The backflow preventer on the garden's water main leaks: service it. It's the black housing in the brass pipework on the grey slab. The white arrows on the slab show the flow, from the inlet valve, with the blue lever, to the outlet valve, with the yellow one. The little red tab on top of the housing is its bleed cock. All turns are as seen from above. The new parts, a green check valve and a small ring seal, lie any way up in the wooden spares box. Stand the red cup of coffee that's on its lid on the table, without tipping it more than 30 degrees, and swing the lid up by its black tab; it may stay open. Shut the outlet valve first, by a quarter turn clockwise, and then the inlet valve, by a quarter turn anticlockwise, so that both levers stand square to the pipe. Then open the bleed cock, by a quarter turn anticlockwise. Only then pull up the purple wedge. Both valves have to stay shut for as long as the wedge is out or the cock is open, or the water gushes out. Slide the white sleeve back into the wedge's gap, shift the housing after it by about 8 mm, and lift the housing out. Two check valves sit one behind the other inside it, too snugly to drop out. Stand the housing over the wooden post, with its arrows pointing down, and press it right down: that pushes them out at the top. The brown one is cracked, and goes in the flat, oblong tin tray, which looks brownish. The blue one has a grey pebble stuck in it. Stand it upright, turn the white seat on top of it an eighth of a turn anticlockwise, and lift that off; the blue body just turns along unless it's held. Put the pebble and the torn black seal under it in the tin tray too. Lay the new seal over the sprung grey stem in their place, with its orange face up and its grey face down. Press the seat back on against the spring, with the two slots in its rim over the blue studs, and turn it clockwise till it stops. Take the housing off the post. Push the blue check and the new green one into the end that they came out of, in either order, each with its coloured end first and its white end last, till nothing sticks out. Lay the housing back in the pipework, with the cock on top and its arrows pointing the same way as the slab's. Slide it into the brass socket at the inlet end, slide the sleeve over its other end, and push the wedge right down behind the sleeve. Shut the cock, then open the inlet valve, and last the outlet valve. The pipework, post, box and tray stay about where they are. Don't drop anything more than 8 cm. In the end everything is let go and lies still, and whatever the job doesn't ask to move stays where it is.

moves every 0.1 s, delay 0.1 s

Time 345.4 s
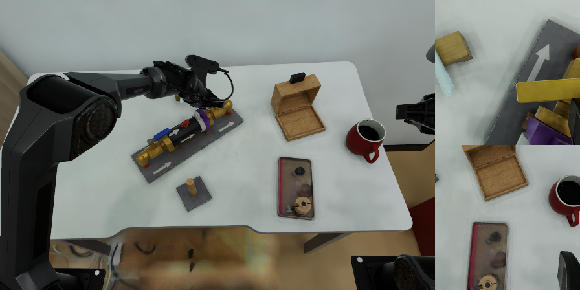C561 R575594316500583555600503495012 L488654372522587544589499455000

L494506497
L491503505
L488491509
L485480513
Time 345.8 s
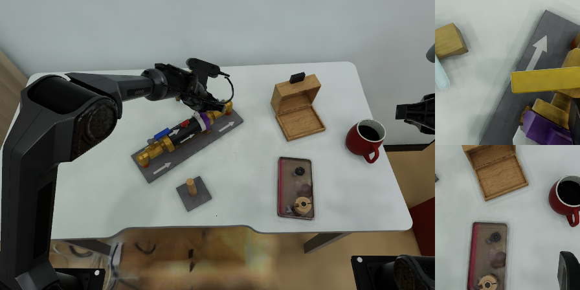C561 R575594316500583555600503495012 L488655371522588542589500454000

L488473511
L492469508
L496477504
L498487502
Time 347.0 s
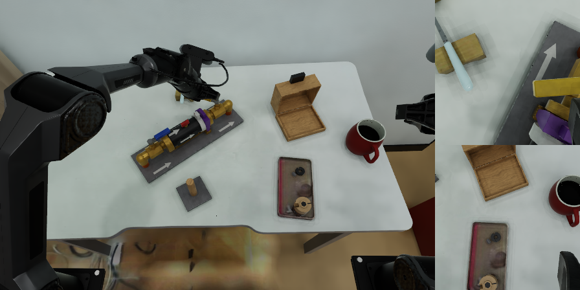C561 R575594316500583555600503495012 L485648374521589541589500454000

L498497501
L499497501
hold
hold
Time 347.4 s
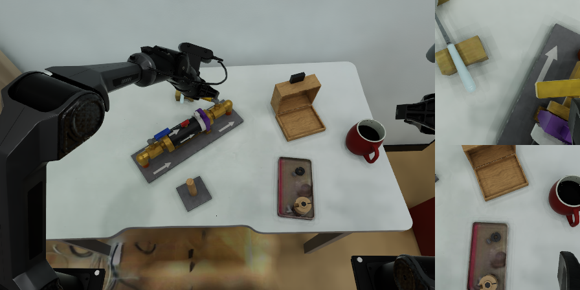C561 R575594316500583555600503495012 L484647374522588541589499454000

hold
L502498506
L504495513
L508495522501500500500
L510499527
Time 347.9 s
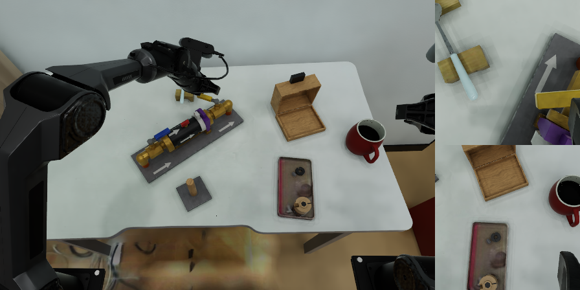C561 R575594316500583555600503495012 L485644378522588543589500454000

L507507520
L503513511
L500513502
L499511499
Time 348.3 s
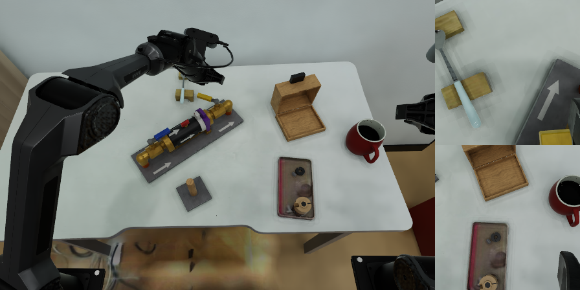C561 R575594316500583555600503495012 L488644384523587543589500455000

L499507499
L499506499
L499506499
L499506499
L499506499
L499506499
L499505500
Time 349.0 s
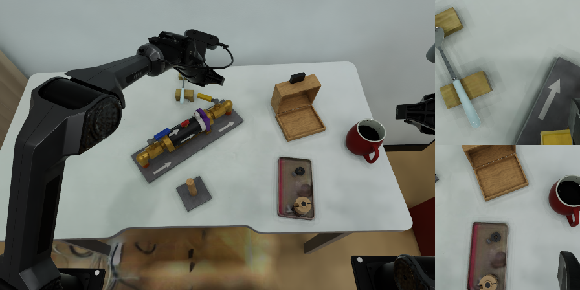C561 R575594316500583555600503495012 L488645384522588543589499455000

L500504500
L500502500
hold
hold
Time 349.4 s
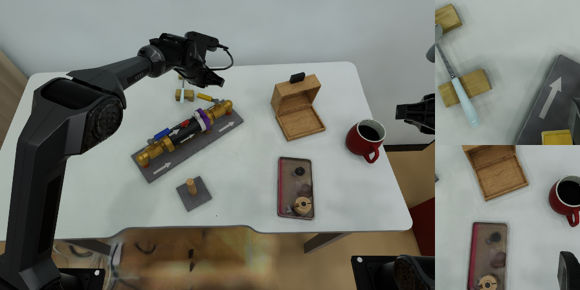C561 R575594316500583555600503495012 L488646384522588542589499455000

hold
L500505500
L500509500
L500519500
L500528500
L500528499
L499525497
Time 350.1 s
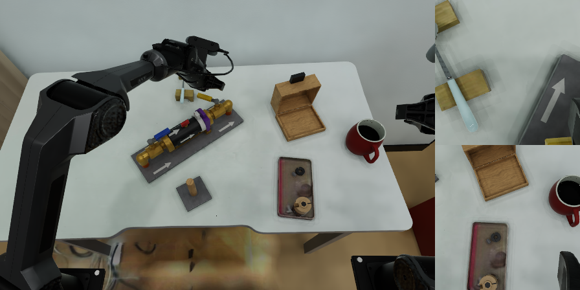C561 R575594316500583555600503495012 L488651384522588542589500455000

L497515491
L495508486
L495505478
L496506470
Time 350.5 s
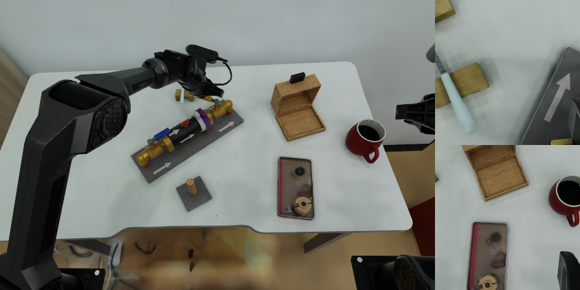C561 R575594316500583555600503495012 L487655383522587544589500455000

L499508466497500502500
L502511463496500502500
L505513466495501502500
L507515469495501502500
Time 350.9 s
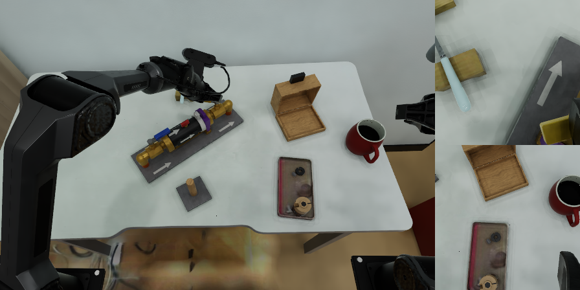C561 R575594316500583555600503495012 L487652377523585547590500456000

L505515476495501503500
L503515481495501503500
L498514489495501502500
L493511497496500502500
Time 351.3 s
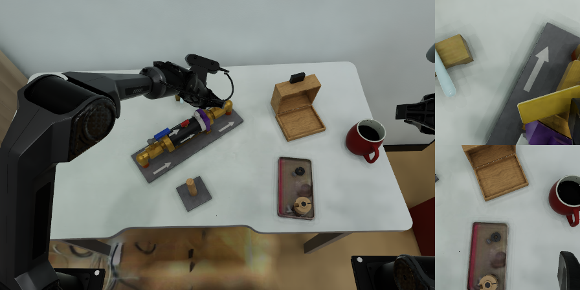C561 R575594316500583555600503495012 L488653373523586545589500455000

L489499503497500502500
L486488507497500502500
L488482506
L493475504
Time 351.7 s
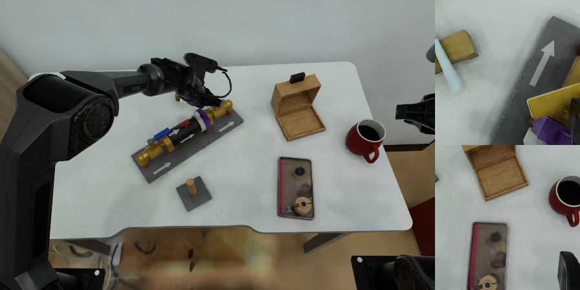C561 R575594316500583555600503495012 L486653373521588542589501454000

L498479502
L502486500
L502493500
L502496500
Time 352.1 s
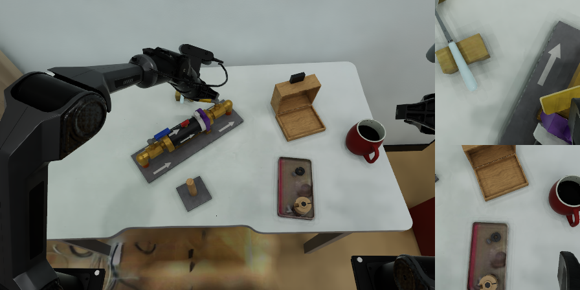C561 R575594316500583555600503495012 L484648374520589542589501454000

L502496500
L502496500
L502496500
L502496500
L502496500
L501496500
L501497500
hold
